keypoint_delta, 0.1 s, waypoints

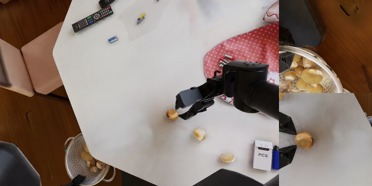R -79 891 110, -59 77 -23, -37 -1 93, 25. L -538 993 -179, 20 90 40, 21 -43 88, 12. Camera 915, -26 94 21, 96 26 0

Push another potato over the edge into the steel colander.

R485502489498499505502500497 L500500500497505490502495511
